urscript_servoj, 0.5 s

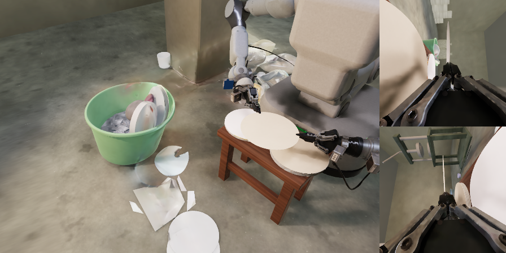R joints -94 26 4 117 115 -9 -35, 294 -75 99, 56 83 0, 0 -1 -100, 2. L joints 100 -30 -17 -113 -113 22 36, 300 96 99, 50 -87 0, 0 0 100, 2. Camera 1022 328 698, -51 -56 -65, -74 67 0
servoj([-1.6397, 0.4603, 0.0643, 2.0418, 2.0063, -0.1574, -0.6055]) # right
rq_move(251) # right
servoj([1.7409, -0.5161, -0.2908, -1.9711, -1.9671, 0.3802, 0.6317]) # left
rq_move(251) # left

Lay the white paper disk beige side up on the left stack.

servoj([-1.6397, 0.4603, 0.0643, 2.0427, 2.0092, -0.1602, -0.6038]) # right
rq_move(218) # right
servoj([1.7459, -0.5149, -0.2932, -1.9715, -1.9668, 0.3748, 0.6372]) # left
rq_move(255) # left
